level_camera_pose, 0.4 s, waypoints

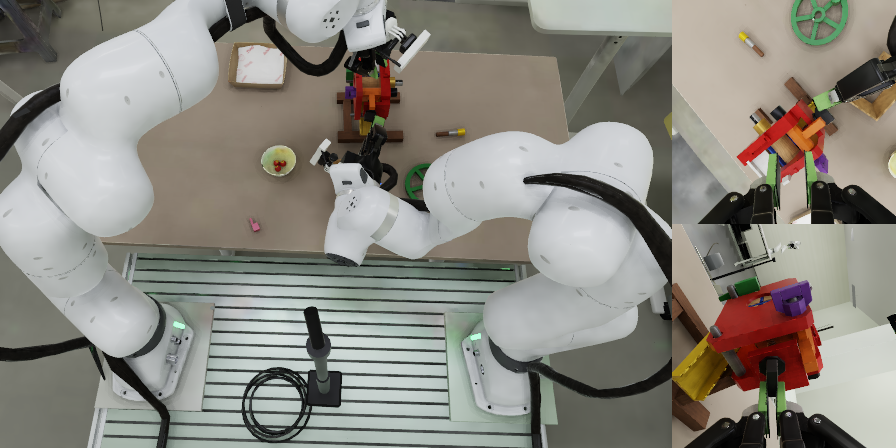R 104 937 635, 24 6 97, 29 -96 -1, 9. L 91 798 673, 24 97 9, -58 22 -78, 26. Camera 1076, 1 92 38, 100 -1 0
R526734409524506597529404499009 L523699418524597509442522422026

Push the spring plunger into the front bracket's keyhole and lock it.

R525736409521513597556417499000
